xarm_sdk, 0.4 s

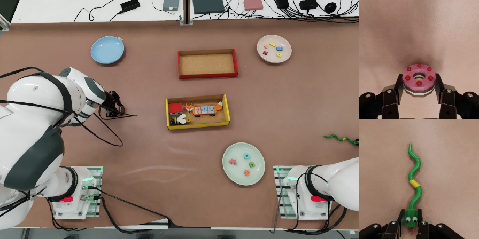R 174 -837 22, 13 44 -89, 96 -29 0, 23. L 359 354 31, -1 -28 -96, 100 -1 0, 47. Camera -12 26 938, 33 2 -94, -1 -100 -2
right.set_servo_cartesian([174.3, -837.4, 22.1, -179.9, -27.7, 73.1])
right.set_gripper_position(222)
left.set_servo_cartesian([359.4, 353.9, 31.1, -179.9, 16.1, 89.4])
left.set_gripper_position(454)

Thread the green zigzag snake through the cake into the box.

right.set_servo_cartesian([173.4, -837.6, 20.4, -179.8, -27.7, 73.1])
right.set_gripper_position(366)
left.set_gripper_position(73)
